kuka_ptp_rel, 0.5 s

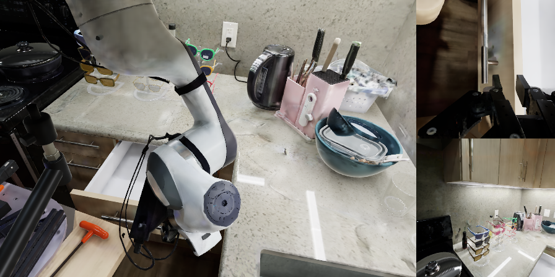R joints -50 47 -23 -117 56 119 -40, 214 -392 2, 34 50 -80, 88 12 45, 24. Camera -165 -603 613, 75 22 -63, 32 -95 5

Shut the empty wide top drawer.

PTP_REL {A1 -1.76, A2 5.76, A3 2.54, A4 3.54, A5 2.10, A6 2.10, A7 -1.62}
GRIP(23.3)
